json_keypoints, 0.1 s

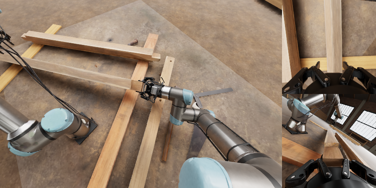R 422 262 135, -18 91 -37, 79 36 49, 62. L 63 1189 166, 0 -1 -100, -94 -33 0, 88. Camera 153 30 761, 34 27 -90, 62 -79 0
{"right": {"points": [444.1, 152.4, 179.1, 389.9, 247.1, 114.4, 454.9, 276.5, 155.0]}, "left": {"points": [63.5, 1189.7, 286.4, 12.7, 1170.8, 166.6, 114.1, 1206.7, 166.2]}}

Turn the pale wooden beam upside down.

{"right": {"points": [460.3, 153.3, 181.9, 420.3, 259.2, 136.6, 447.5, 273.5, 165.9]}, "left": {"points": [63.5, 1189.6, 286.3, 12.7, 1170.6, 166.5, 114.1, 1206.5, 166.1]}}
